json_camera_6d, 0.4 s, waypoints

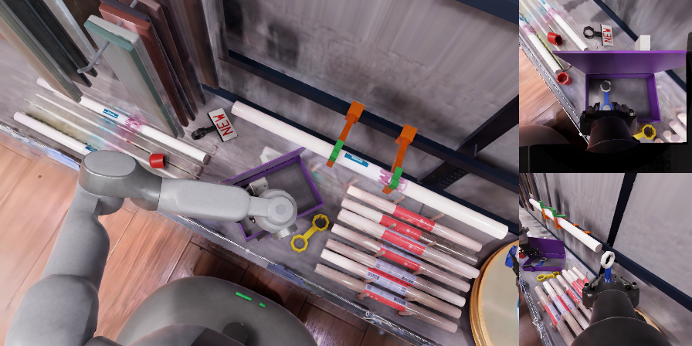R 540 171 920, -10 -65 75, 94 -32 -15, 19. L 1 102 1245, -12 7 99, 90 -41 13, 35. Camera 1291, 0 -29 -96
{"right": {"position": [0.540, 0.171, 0.920], "rotation": [-0.335, -0.693, -0.638, 0.937, -0.315, -0.150], "gripper": 0.019}, "left": {"position": [0.001, 0.102, 1.245], "rotation": [-0.415, -0.910, 0.014, 0.902, -0.409, 0.135], "gripper": 0.035}}

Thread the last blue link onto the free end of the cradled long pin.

{"right": {"position": [0.525, 0.153, 0.911], "rotation": [-0.340, -0.728, -0.595, 0.936, -0.320, -0.144], "gripper": 0.000}, "left": {"position": [0.004, 0.102, 1.244], "rotation": [-0.413, -0.910, 0.019, 0.904, -0.407, 0.130], "gripper": 0.036}}
